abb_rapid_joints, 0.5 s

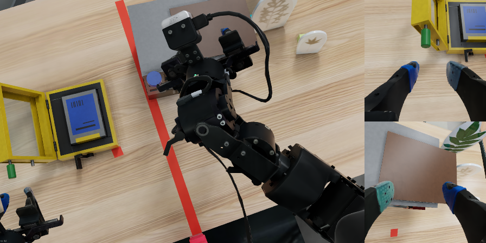R joints 20 11 -36 95 -17 -29 -74, 381 -135 204, 73 -32 -61, -6 -91 41, 56. L joints 33 -37 -9 107 -36 -1 25, 257 250 139, 76 -8 -65, -10 -100 1, 34. Camera 137 -2 817, 21 -8 -98, -35 -94 0
T_ROB_R: MoveAbsJ [20.2,11.0,-35.9,95.0,-16.8,-29.0,-73.7], vmax, fine, tool0;
T_ROB_R: g_MoveTo 56.4;
T_ROB_L: MoveAbsJ [33.0,-36.8,-8.6,106.7,-35.6,-1.5,24.5], vmax, fine, tool0;
T_ROB_L: g_MoveTo 33.8;

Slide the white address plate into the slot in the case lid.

T_ROB_R: MoveAbsJ [6.3,15.2,-42.5,104.4,-38.6,-24.5,-75.0], vmax, fine, tool0;
T_ROB_R: g_MoveTo 46.6;
T_ROB_L: g_MoveTo 34.3;
